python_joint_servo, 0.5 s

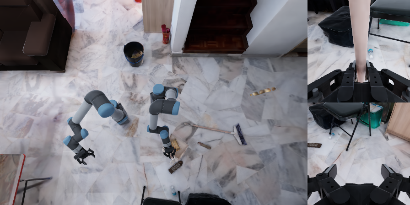R joints -253 -84 122 -124 -40 -95, 440 -579 625, 72 27 -64, 35 -94 0, 85. L joints -209 -50 120 -208 -66 -15, 675 142 493, 79 2 -61, -2 -100 -7, 16. Camera 603 -21 2149, -30 11 -95, 34 94 0
right.servo_j([-4.407, -1.471, 2.125, -2.166, -0.699, -1.652])
right.gripper.move(0.085)
left.servo_j([-3.649, -0.878, 2.093, -3.627, -1.150, -0.260])
left.gripper.move(0.016)

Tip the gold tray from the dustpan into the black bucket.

left.servo_j([-3.486, -1.099, 2.457, -3.724, -1.020, -0.389])
left.gripper.move(0.000)
